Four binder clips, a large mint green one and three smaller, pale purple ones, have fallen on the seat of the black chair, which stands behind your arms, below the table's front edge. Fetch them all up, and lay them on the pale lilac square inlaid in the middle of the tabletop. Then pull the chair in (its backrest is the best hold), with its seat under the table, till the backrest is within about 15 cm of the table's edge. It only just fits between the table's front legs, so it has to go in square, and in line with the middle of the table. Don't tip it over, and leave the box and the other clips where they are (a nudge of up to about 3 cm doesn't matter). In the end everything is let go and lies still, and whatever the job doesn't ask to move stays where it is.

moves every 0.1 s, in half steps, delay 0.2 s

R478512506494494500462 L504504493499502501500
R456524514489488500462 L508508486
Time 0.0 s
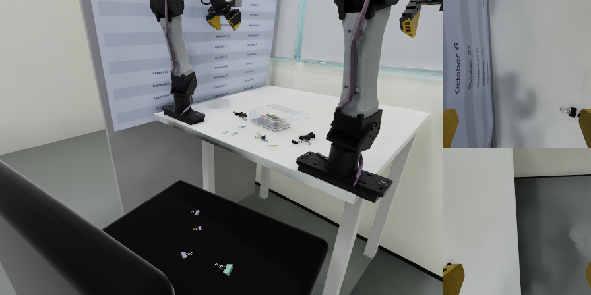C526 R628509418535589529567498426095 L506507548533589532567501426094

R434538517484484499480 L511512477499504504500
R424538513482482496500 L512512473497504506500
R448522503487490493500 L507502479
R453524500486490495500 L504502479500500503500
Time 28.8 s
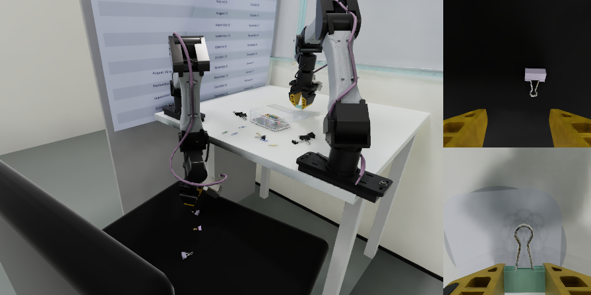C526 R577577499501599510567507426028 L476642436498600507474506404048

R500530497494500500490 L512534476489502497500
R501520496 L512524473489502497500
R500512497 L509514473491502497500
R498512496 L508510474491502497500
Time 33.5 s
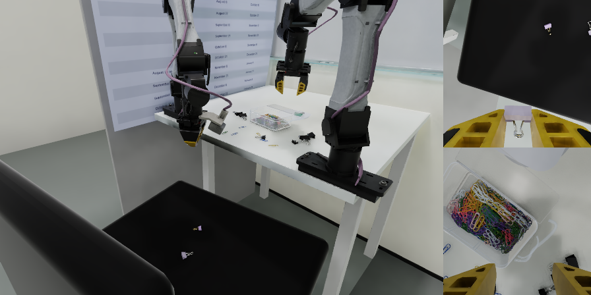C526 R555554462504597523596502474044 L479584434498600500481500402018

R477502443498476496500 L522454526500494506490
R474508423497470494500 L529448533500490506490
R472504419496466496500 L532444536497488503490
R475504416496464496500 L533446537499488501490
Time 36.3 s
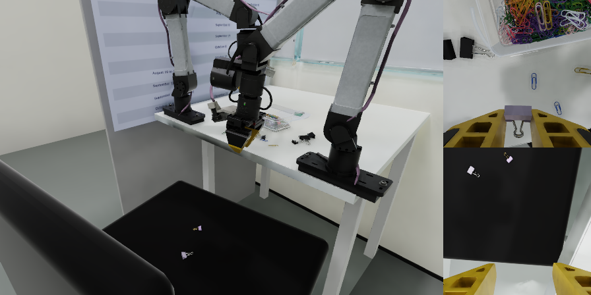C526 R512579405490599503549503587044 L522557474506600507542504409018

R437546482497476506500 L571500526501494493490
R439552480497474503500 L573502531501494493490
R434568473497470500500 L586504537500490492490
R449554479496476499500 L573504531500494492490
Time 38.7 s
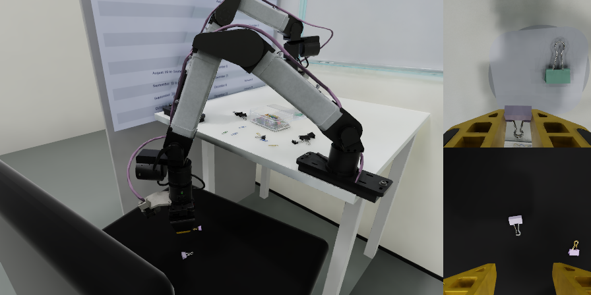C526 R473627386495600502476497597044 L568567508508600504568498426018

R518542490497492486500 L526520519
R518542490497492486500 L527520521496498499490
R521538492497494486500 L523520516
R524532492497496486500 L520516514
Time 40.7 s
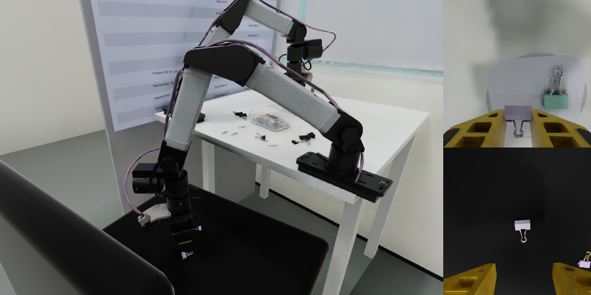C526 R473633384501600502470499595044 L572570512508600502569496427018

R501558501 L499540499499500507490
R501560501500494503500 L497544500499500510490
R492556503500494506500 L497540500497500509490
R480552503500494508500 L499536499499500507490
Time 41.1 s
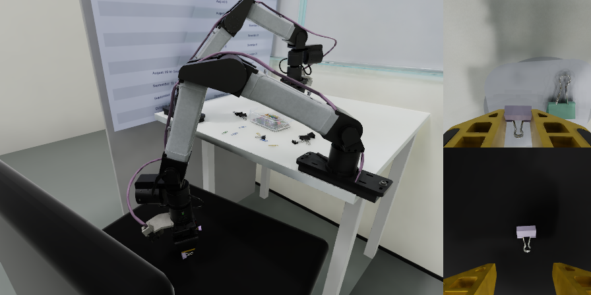C526 R476642384505600502468500595044 L572575512505600502569498427018

R483550503500496508500 L500532500499500507490
R489534503500496506500 L500522500
R489522503500498506500 L503514500
R486512503502498507500 L500508500
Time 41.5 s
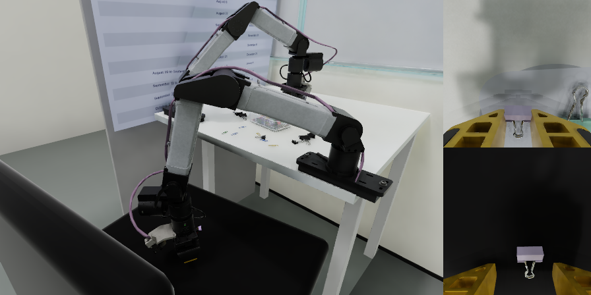C526 R476650384504600502465500594044 L572581512501600501569500427018

R487508502500500506500 L500506500
R493508502500500506460 L499506499500500500518
R493508502502500504460 L497506500499500501518
R497508500500500503477 L496506499500500503515
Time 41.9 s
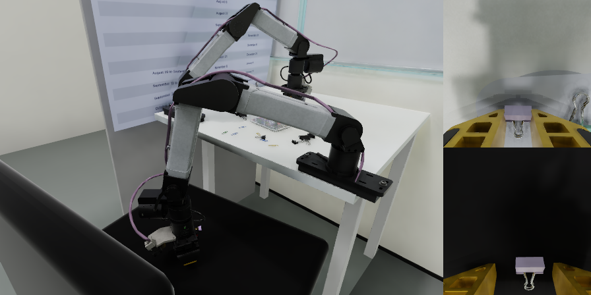C526 R475652384503600502464499593033 L573582512501600501569500427019

R501506501500500503483 L493506499
R500506503500500503483 L493506499
R501506501501500501483 L494504497
R504486501 L494488497
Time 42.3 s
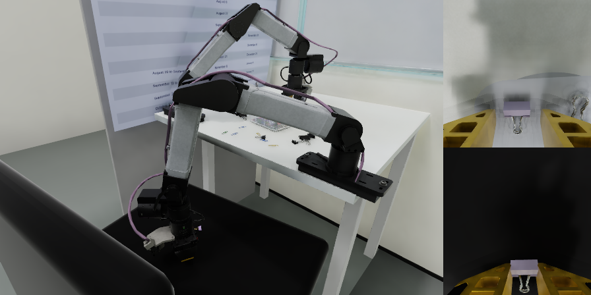C526 R474652384502600502464499593018 L573583512501600501569500427035

R504466501 L494474497
R504428501500504500490 L491444497500502500500
R499388501500508500490 L493414496500506494500
R482346502500518503490 L489380495503512489500
R462320502502526510490 L486348492504516482500
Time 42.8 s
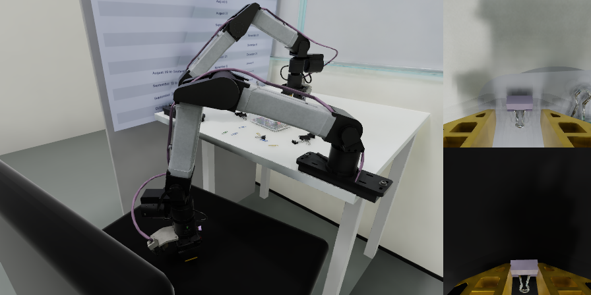C526 R478650384504600502464500593018 L572581512499600501568501427035

R468360502500524508490 L493366493505514480500
R489370500500530503490 L487378490506518476500
R508376500500538494490 L477400486506522476500
R518400501500532492490 L476430488505518483500
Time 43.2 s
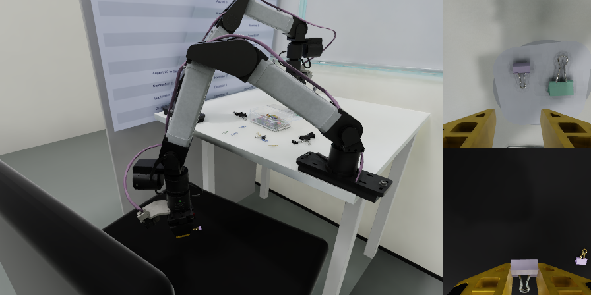C526 R472630384499600502472498596018 L570566512505600502564498424035

R506420500500524497490 L488450492504514487500
R501450501500514500490 L503468494503508489500
R507466501501510499490 L501480493501506493500
R504468501500506500490 L500480494501504493500
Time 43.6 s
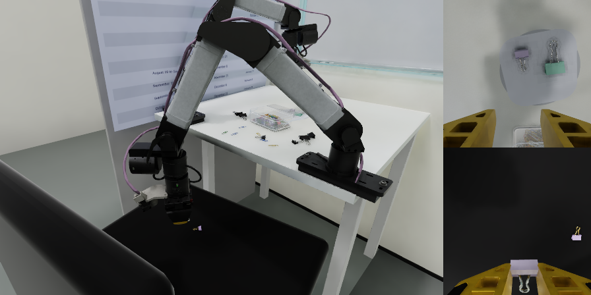C526 R473620384501600502484499599018 L567558511511599503559496419035

R501468501 L500480494501504493500
R496470502 L500480494501502493500
R490474502 L504480496501502493500
R493486502 L503486497
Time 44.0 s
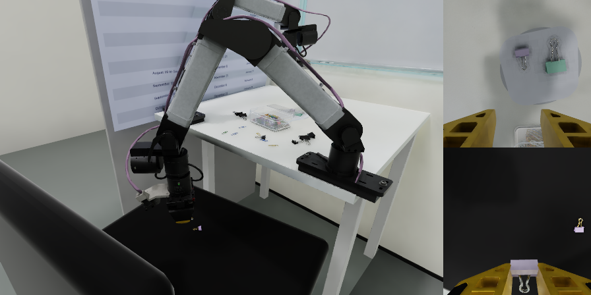C526 R475618384503600501486499599018 L566558511511599503558496418035

L503496500
hold
hold
hold
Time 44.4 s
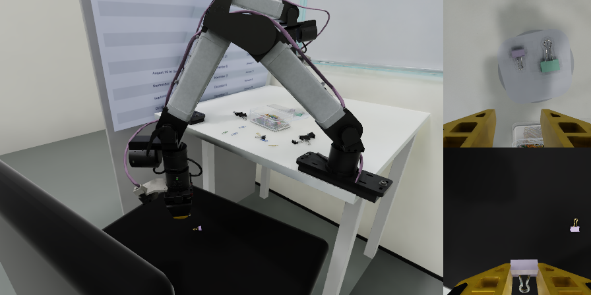C526 R474615384501600502487499599018 L567555511514599503557495418035

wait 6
R519482512499510501490 L480504478501502501509
R539462523497520503490 L461504454504502501509
R537458525499520504490 L458502452504502501506
R528442526499524510490 L458488449506502497500
R526440525497526511490 L458482454508500494500
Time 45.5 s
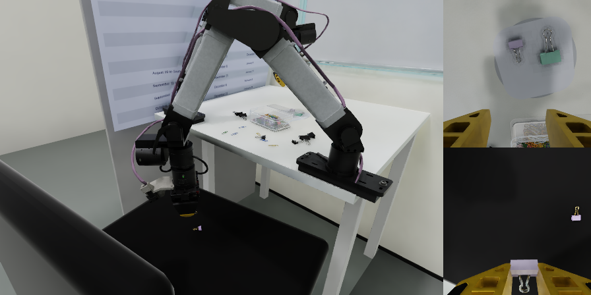C526 R479613387504600501492500600018 L563558506511599503555496416043

R539442523497526509490 L452490455507498496500
R545440529496530507490 L448492453506498497500
R547438529496530507490 L445494453506498497500
R554438527494532506490 L441494455506498497500
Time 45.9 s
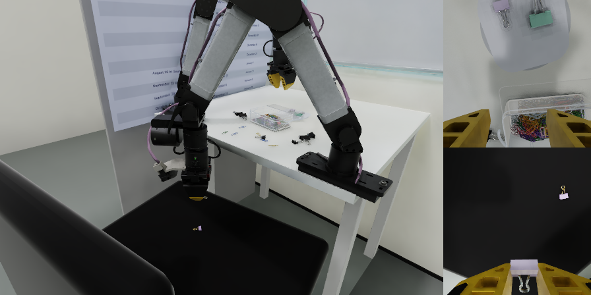C526 R485604391499600500505500600018 L555557496512599504551497414044

R539456517496524504490 L460494473506498497500
R540458516496524502490 L461494474506498497500
R546456516496526502490 L457498473504498498500
R563446521494530500490 L440502465504500501500
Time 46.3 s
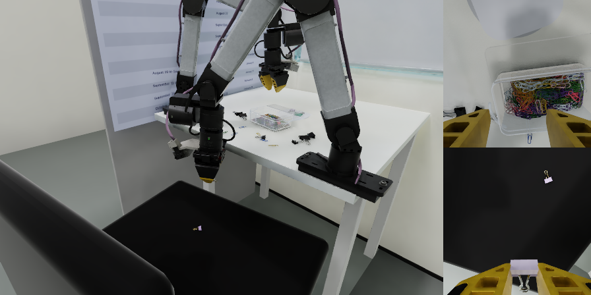C526 R492595396495600499520502598018 L547556488512599504548498412044

R547456517497524500490 L453496471
R546454516497524500490 L455496474501498499500
R553458514496526499490 L448500476503498500500
R567448517496530499490 L436504469501500501500
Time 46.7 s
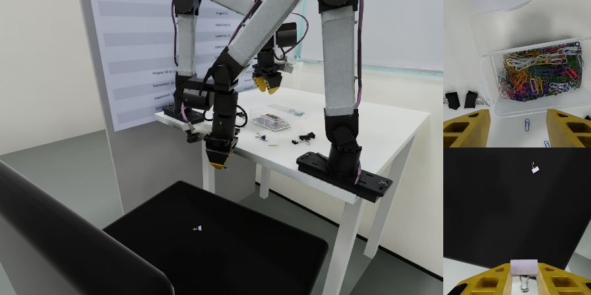C526 R499587400492600499533504594018 L540557482512599504545498411044

R550458514497524500490 L451500476
R551458510499524499490 L453500480500500500500
R560462510496526496490 L447504477500500503500
R571456512496532496490 L436508472500502503500
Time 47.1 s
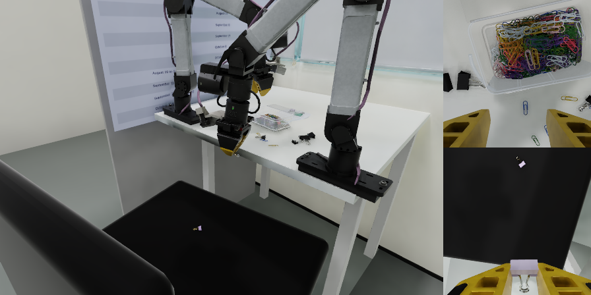C526 R507579404490599499546505589018 L532557476512599503542498409044

R575448516498536496490 L431506465499506504500
R577450512500536497490 L430506466496504504500
R572460508500532494490 L437508473496502504500
R575462508500536492490 L433512472496504507500
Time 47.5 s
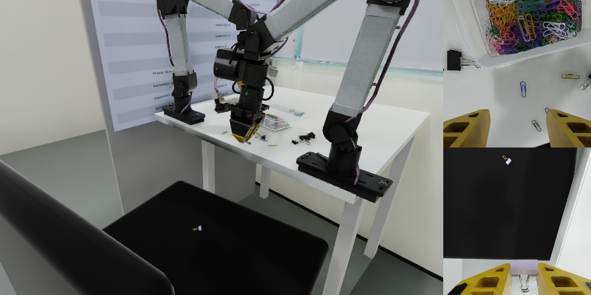C526 R516571407488599501560506580018 L523558471512599502537497407044

R575462511500538492490 L430514469495506509500
R564468511503532491490 L441512475495504509500
R565464515505536491490 L438514472495506509500
R567460522507540493490 L437516468493508510500
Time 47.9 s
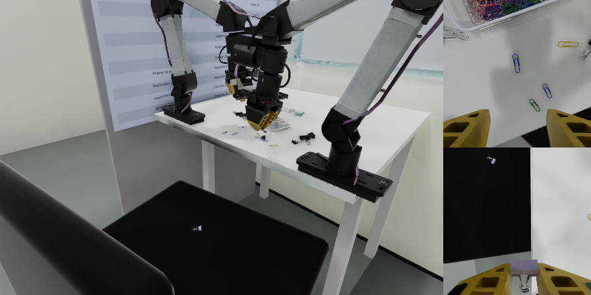C526 R526564410488599503574507567018 L514559465511599498531495405044

R569454535510548493490 L431522456493514510500
R565450542513550493490 L436522451492514512500
R554452551511548491490 L448526442492514512500
R548458560511550491490 L453528436492514512500
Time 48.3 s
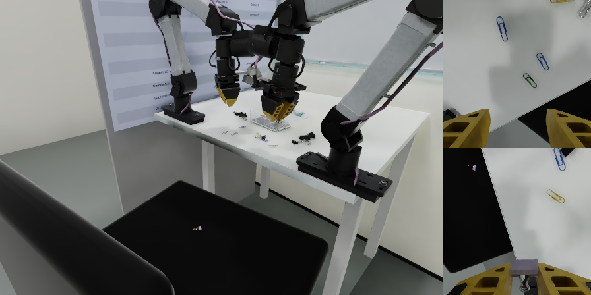C526 R536558413491599507587504549018 L504562459506600495522494403044

R540466571510548490490 L460536429495514511500
R536474578508548491490 L464540427497512511500
R524482562505534491490 L477532445499506510500
R523486566507532493490 L482530441499506507500
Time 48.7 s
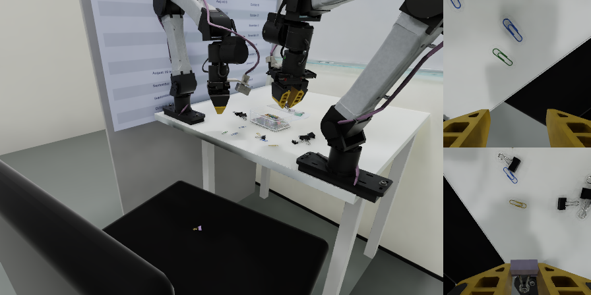C526 R543552421496599512597501525018 L496566448501600491510491401044

R520486574508534494490 L484528432497506506500
R522488576508532494490 L486526431497506503500
R522490584510534496490 L485532428499506501500
R522492590511534497490 L485536428497504500500
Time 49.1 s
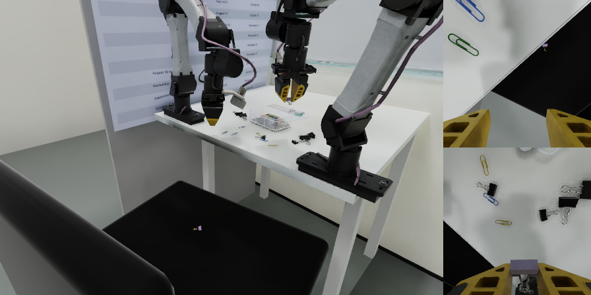C526 R547551430501599512600498506018 L492572440495600493503493400044

R522492593511534497490 L484540427500504500500
R525496596510532498490 L481546430500504500500
R527500597510532498490 L481550433500502497500
R531502601508534500490 L478556433501502496500
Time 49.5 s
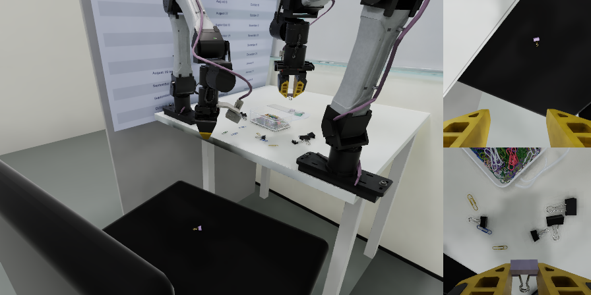C526 R550551441504599512599498489018 L488578430494600494496494400044

R520502577507524498490 L487542449
R522504576508524500490 L490546452501496496500
R526506577507526501490 L490554455501494493500
R535510594506530503490 L485568452504494493500
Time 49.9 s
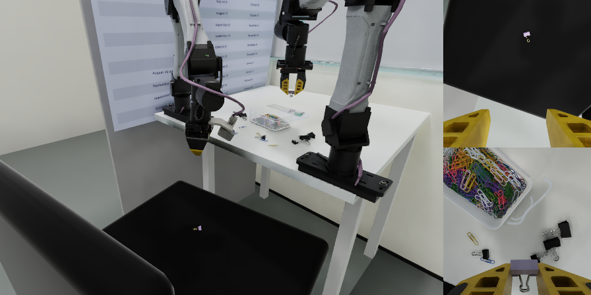C526 R554552453505599512596498474018 L483587421493600496491495401044

R528510581506524503490 L486558462504494493500
R523516577506524503490 L494562469504490493500
R523520577504526504490 L502568472503486491500
R529524591503530506490 L502586474504484493500
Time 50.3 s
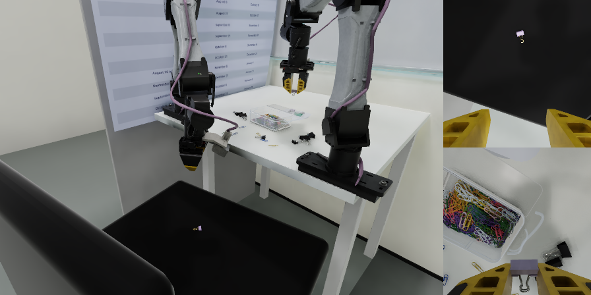C526 R560554464506599512592499461018 L479596416494600498491497400044

R526522577503526506490 L501572482504486493500
R524528573503524506490 L504572487503482494500
R524532570503526506490 L508574486501480493500
R529538580502528507490 L511586488501478493500
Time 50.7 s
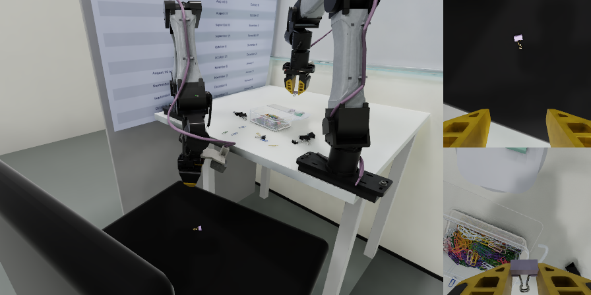C526 R564557475505599511586502449018 L478608413495600500496500400044

R526536569502526507490 L508576494503480494500
R520536557502522504490 L510564498503482494500
R513532548502518504490 L513552495500482494500
R511532546503516503490 L513550498500484494500
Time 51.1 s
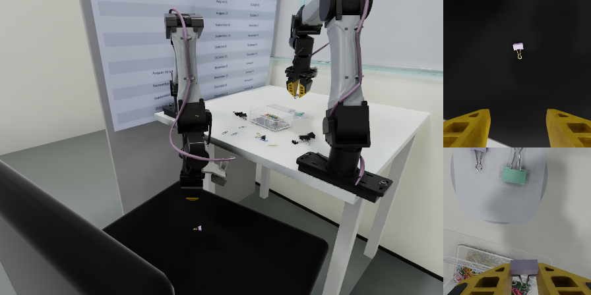C526 R569562484503599510578504438018 L478619413497600501504501400044

R511532541503516503490 L513548507503484494500
R511530535503514503490 L512542508504486496500
R509524534503512503490 L512536508504488496500
R508522532503510503490 L510530507504488496500
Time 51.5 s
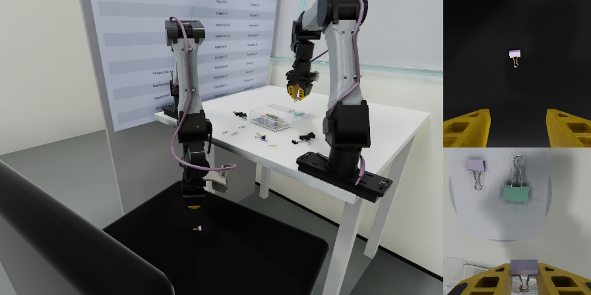C526 R571566489501600509573505432018 L479625412498600500509500400044

R508520530501508501490 L510530510504490496500
R508522527501508501490 L510530512506490497500
R508522527500508500490 L509532514506490497500
R506520522500506500490 L509526514506490497500
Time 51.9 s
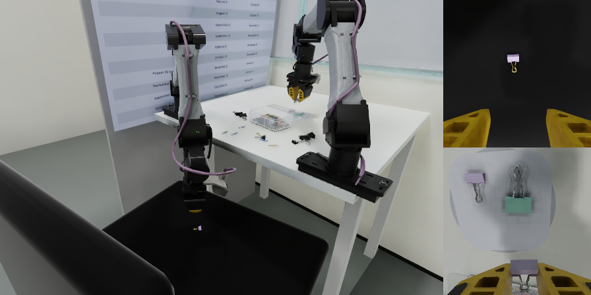C526 R572568492500600510570507429018 L479629411498600499512499401044

R505518518 L510520512506492497500
R502514513 L510516512506494497500
R503512511 L510514512507494498500
R503512511 L510514515507494498500
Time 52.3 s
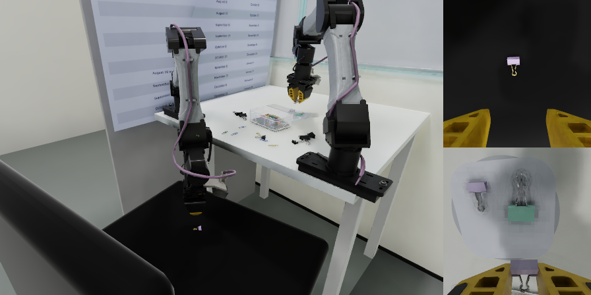C526 R572569493500600510568507427018 L479631411498600499514499401044

R503512511 L508514518508494497500
R503512508 L506512520507494498500
R503508506 L503508514507496498500
R503502506 L502502510
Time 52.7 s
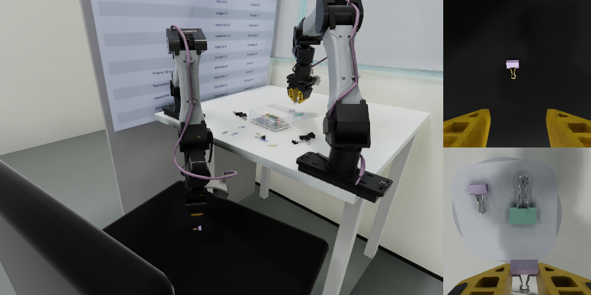C526 R572570494500600509568507427018 L480632411499600499515499401044

R502498504 L502500507
R502498504 L499500504
hold
hold
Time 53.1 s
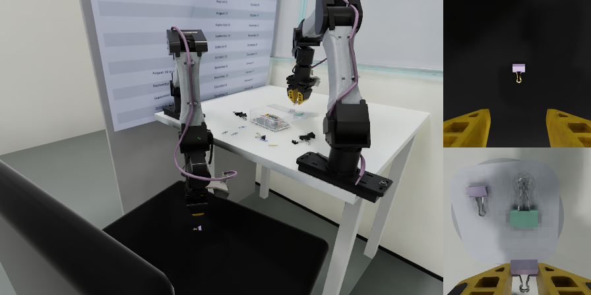C526 R572571495500600509568507427018 L480632413500600502516502401044

hold
hold
R501518499497500497490 L501530499
R501538499493500499490 L504560498
R500538497493500499490 L506556500
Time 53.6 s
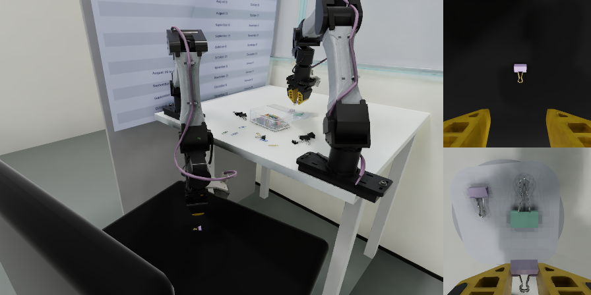C526 R572571495500600510568507427018 L480633413500600502517502401044

R498546496492500500490 L508558497
R500542497492500500490 L512554487493504499500
R499538499492500500490 L512554478490504499500
R498538496492500500490 L510550484493504499500
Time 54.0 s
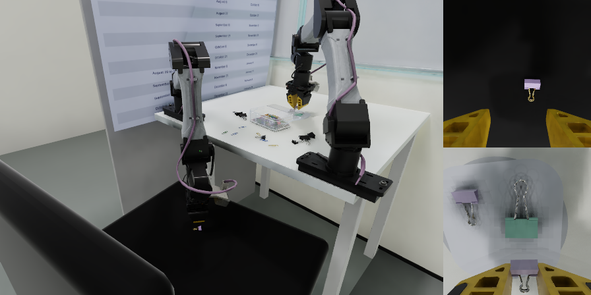C526 R573577495500600506567504426018 L480642415499600506517506402044

R498528496 L505534489493504499500
R499518499 L504524484493504499500
R499510499 L505514486493504499500
R498510496 L504510487493504499500
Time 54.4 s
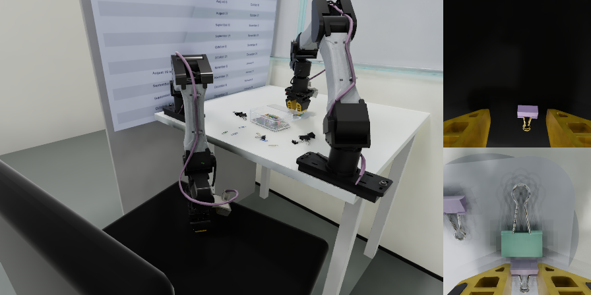C526 R573582495500600504567503426018 L481650415499600505517505402044

R498510493497500500518 L503504491494504500460
R498510493497500500518 L503504491494504500460
R498510490496500502515 L503504494496504499477
R498510490 L501504496497504500487
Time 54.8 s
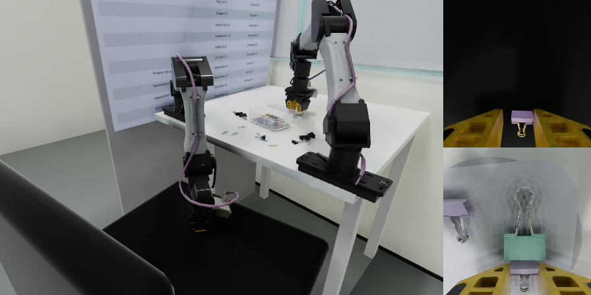C526 R573582496500600505567503426027 L482651414499600503517503402019

R498510490 L501504496497502500487
R498508490 L501504496497502500487
R498492493 L501484496
R498476493 L501464496
